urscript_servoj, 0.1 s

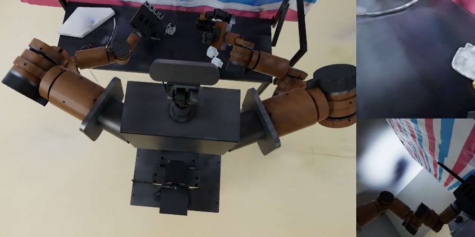R joints 135 -90 35 81 2 -72 -6, 512 -42 202, 14 91 39, -3 -39 92, 18, tips -96 -82 141, -83 -96 141, -59 -113 139, -37 -90 43, -19 -109 36. L joints -96 -82 135 -89 -89 -44 108, 588 214 19, 31 22 -93, 94 10 33, 23, tips -95 81 142, -86 102 144, -62 117 142, -36 90 44, -19 109 34. Camera -296 -2 1281, 27 1 -96, 8 -100 1
servoj([2.3500, -1.5746, 0.6111, 1.4194, 0.0422, -1.2549, -0.1035]) # right
rq_move(225) # right
set_thumb([-0.096, -0.082, 0.141]) # right
set_index([-0.083, -0.096, 0.141]) # right
set_middle([-0.059, -0.113, 0.139]) # right
set_ring([-0.037, -0.090, 0.043]) # right
set_little([-0.019, -0.109, 0.036]) # right
servoj([-1.6752, -1.4378, 2.3615, -1.5589, -1.5531, -0.7679, 1.8922]) # left
rq_move(216) # left
set_thumb([-0.095, 0.081, 0.142]) # left
set_index([-0.086, 0.102, 0.144]) # left
set_middle([-0.062, 0.117, 0.142]) # left
set_ring([-0.036, 0.090, 0.044]) # left
set_little([-0.019, 0.109, 0.034]) # left

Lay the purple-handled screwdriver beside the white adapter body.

rq_move(227) # right
rq_move(218) # left
set_middle([-0.062, 0.118, 0.142]) # left
set_ring([-0.037, 0.090, 0.043]) # left
set_little([-0.019, 0.110, 0.034]) # left
